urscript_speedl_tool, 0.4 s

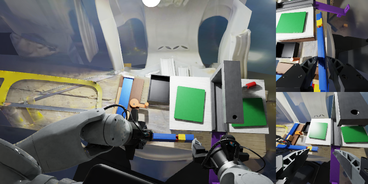R 211 826 92, -11 80 59, 99 11 3, 74. L 22 907 123, 44 90 4, -11 10 -99, 23. Camera 992, 0 96 29, 100 0 0

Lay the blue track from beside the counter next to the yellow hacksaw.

speedl(in_tool([0.002, -0.055, 0.036, 0.20, -0.30, -0.09]), a=5) # right
rq_move(20) # right
speedl(in_tool([-0.085, -0.021, -0.080, 0.21, 0.03, 0.10]), a=5) # left
rq_move(255) # left
